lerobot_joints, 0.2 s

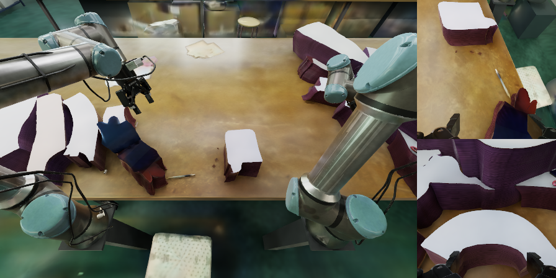R joints 67 -70 110 -144 -131 -111, 530 -746 153, -8 -67 -73, -99 13 -1, 87. L joints 60 -91 103 -95 -120 -105, 385 246 280, -34 -39 -86, -93 28 24, 88. Camera -112 -2 762, 58 0 -81, 0 -100 0
{"right_j1.pos": 66.7, "right_j2.pos": -69.9, "right_j3.pos": 109.6, "right_j4.pos": -144.5, "right_j5.pos": -130.6, "right_j6.pos": -111.3, "right_grip.pos": 100, "left_j1.pos": 60.1, "left_j2.pos": -91.4, "left_j3.pos": 103.2, "left_j4.pos": -95.1, "left_j5.pos": -120.2, "left_j6.pos": -104.7, "left_grip.pos": 100}

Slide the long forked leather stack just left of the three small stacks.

{"right_j1.pos": 66.7, "right_j2.pos": -69.9, "right_j3.pos": 109.6, "right_j4.pos": -144.5, "right_j5.pos": -130.6, "right_j6.pos": -111.3, "right_grip.pos": 99, "left_j1.pos": 66.5, "left_j2.pos": -107.7, "left_j3.pos": 123.5, "left_j4.pos": -102.7, "left_j5.pos": -120.8, "left_j6.pos": -118.7, "left_grip.pos": 100}
